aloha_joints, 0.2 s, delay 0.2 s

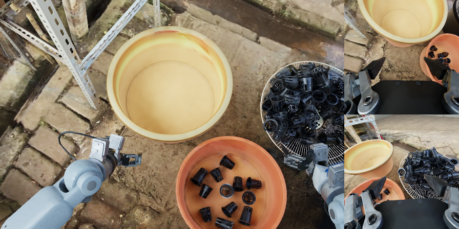R joints -104 44 55 127 47 -35 -7, 416 -322 389, 78 23 -59, 28 -96 1, 101. L joints 85 -22 -27 -132 -94 43 -35, 364 233 332, 47 -24 -85, -22 -96 15, 101. Camera 111 66 1452, 33 2 -94, 7 -100 0
[1.484, -0.382, -0.469, -2.296, -1.648, 0.742, -0.616, 1.00, -1.822, 0.771, 0.951, 2.215, 0.812, -0.612, -0.116, 1.00]

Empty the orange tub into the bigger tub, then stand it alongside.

[0.873, -0.557, 0.188, -2.195, -2.088, 0.755, -1.065, 1.00, -1.822, 0.771, 0.951, 2.215, 0.812, -0.612, -0.116, 1.00]
